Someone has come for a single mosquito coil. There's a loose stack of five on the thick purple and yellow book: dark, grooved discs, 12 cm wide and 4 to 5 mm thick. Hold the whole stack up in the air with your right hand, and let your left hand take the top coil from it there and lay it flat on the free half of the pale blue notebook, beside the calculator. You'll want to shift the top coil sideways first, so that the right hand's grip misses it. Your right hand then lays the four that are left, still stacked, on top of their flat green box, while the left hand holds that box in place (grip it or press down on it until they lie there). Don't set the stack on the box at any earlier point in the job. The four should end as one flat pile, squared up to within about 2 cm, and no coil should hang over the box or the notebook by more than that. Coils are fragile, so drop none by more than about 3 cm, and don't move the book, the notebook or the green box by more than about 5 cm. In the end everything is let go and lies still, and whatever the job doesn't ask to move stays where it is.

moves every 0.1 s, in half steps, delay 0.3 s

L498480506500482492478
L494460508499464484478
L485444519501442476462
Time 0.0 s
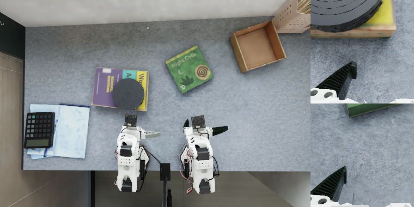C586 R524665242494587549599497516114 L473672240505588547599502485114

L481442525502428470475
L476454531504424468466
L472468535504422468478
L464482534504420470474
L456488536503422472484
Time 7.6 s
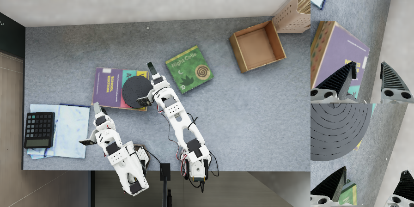C586 R488660281470571564467429563055 L442648256456547577485412545027

R475502483498490500500
R473502481498488500500
R471500478500488500500
R473502479498488500500
R477502481498490500500
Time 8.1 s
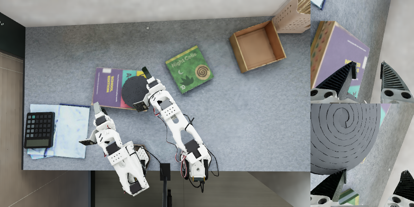C586 R484660278466573560462431562055 L442648256456547577485412545027

R481502483498492500500
R483502483498492500500
R489502487498494498500
R494502492
R508492492502502502500
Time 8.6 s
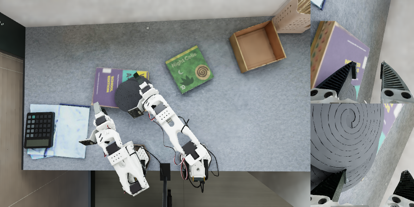C586 R477660273460573556456432558055 L442648256456547577485412545027

R519480491506506506500
R535478480508508508500
R546480470509510511500
R552494457506508506500
R553500453504508506500
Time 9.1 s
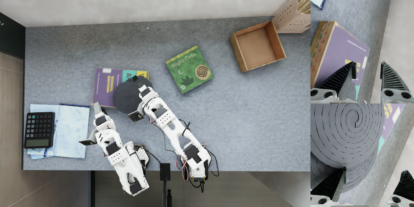C586 R478658270458571557456430556055 L442648256456547577485412545027

R542508462504506506500
R530512472506504506500
R519534479511502511500
R511552485513500513500
R511546487506500506500
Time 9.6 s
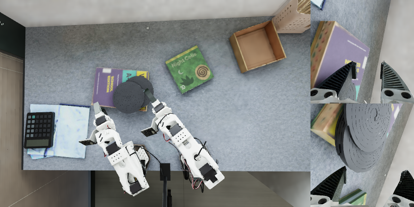C586 R488658259455564562462423551055 L442648256456547577485412545027

R509532490508502508500
R502524496517500515500
R498522502519500517494
R493508512523502521494
R491500518521502519493
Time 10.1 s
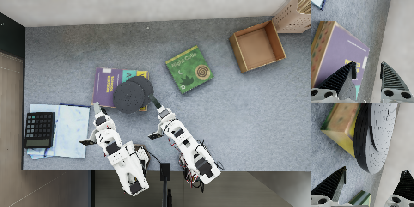C586 R489665258448548571471412539055 L442648256456547577485412545027

R489496519517502517500
R491498516513502515500
R493498512511502513500
R493498512509502511495
R493498512509502511495
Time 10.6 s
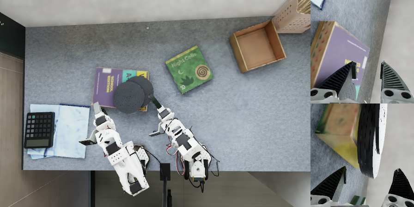C586 R486667261443526578485403521048 L442648256456547577485412545027

R491496514511500511500
R495498510508502508500
R500498504502502506500
R502498502
R502498502
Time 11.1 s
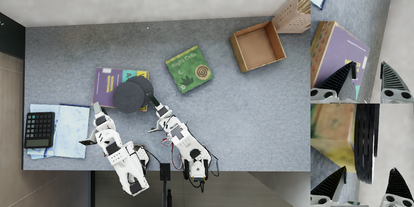C586 R484667264441515579492401513043 L442648256456547577485412545027

R502498502
R504498502
hold
hold
hold
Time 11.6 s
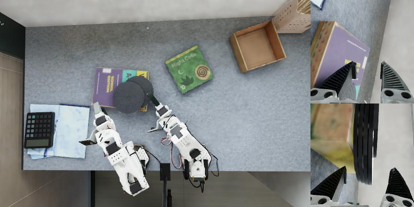C586 R484667264441514580493401513043 L442648256456547577485412545027

R498488504506500502477
R494476508510500505477
R494482506508500502464
R498490504506500500475
R500494502504500500483
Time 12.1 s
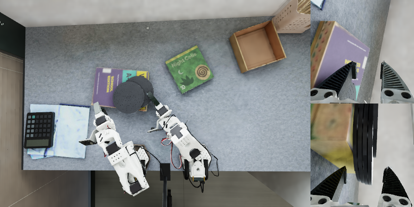C586 R484666264441512580495401511025 L442648256456547577485412545027

R498494502504500500483
R498494502504500500483
R500494502
R502492502
R510480503504504502490
R518468501504506504490
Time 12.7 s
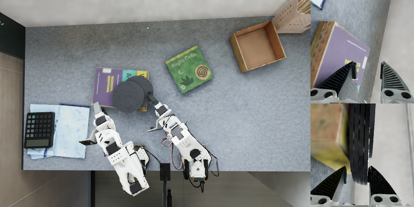C586 R484665265441511580495401510018 L442648256456547577485412545027

R524464503506508504490
R528464505506510504490
R530468506504512504490 L502500502
R532470508506512502490 L502500502500502500500
R536474510504516502490 L513496513508510504500
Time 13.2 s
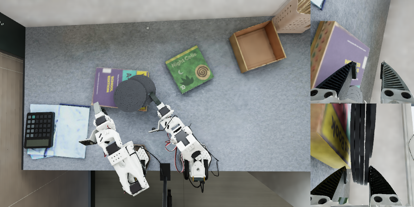C586 R487660265444509582496400509017 L442648256456547577485412545027

R540472510504516502490 L523494521512516507500
R544472510504518502490 L539496528516526509500
R546474510504520502490 L548492533522530509500
R546476508504520502490 L560492533524534507500
R546476508504520502490 L566492534526538507500
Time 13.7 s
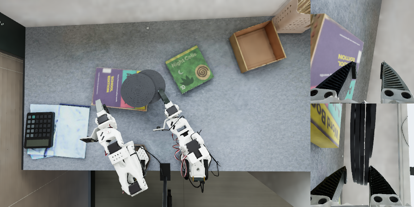C586 R497653267456507590498400507017 L446646260462537585494408538027

R546476506504520502490 L571496530526538505500
R544478504504520502490 L573496524526538503500
R538480504506518502490 L569496518522534503500
R534482502504516500490 L565498514520532501500
R526484501504512500490 L552496507516524499500
